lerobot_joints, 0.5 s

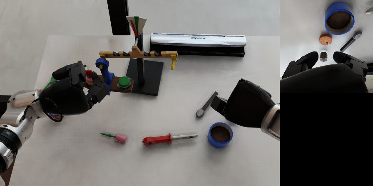R joints -38 -73 62 12 -61 -9 -36, 324 -226 65, 47 -15 -87, 29 96 0, 31, tips -13 58 126, -14 97 123, -48 37 56. L joints -48 44 -59 39 96 20 76, 389 102 123, 88 -27 -38, -29 -96 1, 13, tips 20 76 120, 24 96 125, 51 42 48. Camera -3 -26 708, 50 2 -87, -2 -100 -4
{"right_j1.pos": -38.2, "right_j2.pos": -72.5, "right_j3.pos": 62.0, "right_j4.pos": 11.9, "right_j5.pos": -61.1, "right_j6.pos": -8.9, "right_j7.pos": -36.4, "right_grip.pos": 32, "right_thumb_x.pos": -13.5, "right_thumb_y.pos": 58.5, "right_thumb_z.pos": 125.8, "right_index_x.pos": -14.0, "right_index_y.pos": 97.0, "right_index_z.pos": 123.3, "right_middle_x.pos": -48.0, "right_middle_y.pos": 36.6, "right_middle_z.pos": 56.1, "left_j1.pos": -47.5, "left_j2.pos": 44.5, "left_j3.pos": -59.1, "left_j4.pos": 38.6, "left_j5.pos": 96.1, "left_j6.pos": 20.4, "left_j7.pos": 76.5, "left_grip.pos": 14, "left_thumb_x.pos": 19.9, "left_thumb_y.pos": 75.5, "left_thumb_z.pos": 119.8, "left_index_x.pos": 23.6, "left_index_y.pos": 95.6, "left_index_z.pos": 124.9, "left_middle_x.pos": 50.8, "left_middle_y.pos": 42.5, "left_middle_z.pos": 47.6}

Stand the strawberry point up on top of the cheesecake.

{"right_j1.pos": -38.2, "right_j2.pos": -72.5, "right_j3.pos": 62.0, "right_j4.pos": 11.9, "right_j5.pos": -61.1, "right_j6.pos": -8.9, "right_j7.pos": -36.4, "right_grip.pos": 38, "right_thumb_x.pos": -13.5, "right_thumb_y.pos": 58.5, "right_thumb_z.pos": 125.8, "right_index_x.pos": -14.0, "right_index_y.pos": 96.9, "right_index_z.pos": 123.3, "right_middle_x.pos": -48.0, "right_middle_y.pos": 36.6, "right_middle_z.pos": 56.1, "left_j1.pos": -47.9, "left_j2.pos": 42.8, "left_j3.pos": -58.9, "left_j4.pos": 41.5, "left_j5.pos": 96.0, "left_j6.pos": 20.6, "left_j7.pos": 77.7, "left_grip.pos": 9, "left_thumb_x.pos": 20.0, "left_thumb_y.pos": 75.3, "left_thumb_z.pos": 119.9, "left_index_x.pos": 23.7, "left_index_y.pos": 96.0, "left_index_z.pos": 125.0, "left_middle_x.pos": 50.8, "left_middle_y.pos": 42.5, "left_middle_z.pos": 47.5}
